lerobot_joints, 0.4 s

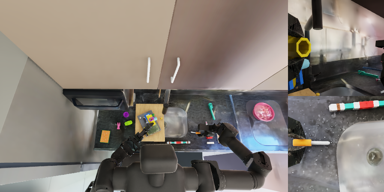R joints 10 -82 24 -104 -11 12 47, 295 -417 19, 3 27 -96, 99 -14 0, 14. L joints 31 23 -17 -126 -85 -18 6, 329 -16 211, 70 -71 1, 2 0 -100, 40. Camera 77 58 1347, 39 -1 -92, 0 -100 1
{"right_j1.pos": 10.1, "right_j2.pos": -82.1, "right_j3.pos": 24.0, "right_j4.pos": -103.5, "right_j5.pos": -11.0, "right_j6.pos": 12.0, "right_j7.pos": 47.4, "right_grip.pos": 15, "left_j1.pos": 31.3, "left_j2.pos": 23.4, "left_j3.pos": -16.6, "left_j4.pos": -126.1, "left_j5.pos": -84.7, "left_j6.pos": -18.4, "left_j7.pos": 6.4, "left_grip.pos": 42}

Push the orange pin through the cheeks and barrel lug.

{"right_j1.pos": 11.9, "right_j2.pos": -106.8, "right_j3.pos": 31.3, "right_j4.pos": -111.8, "right_j5.pos": -27.1, "right_j6.pos": -3.3, "right_j7.pos": 26.8, "right_grip.pos": 0, "left_j1.pos": 31.3, "left_j2.pos": 23.4, "left_j3.pos": -16.6, "left_j4.pos": -126.1, "left_j5.pos": -84.7, "left_j6.pos": -18.4, "left_j7.pos": 6.4, "left_grip.pos": 0}
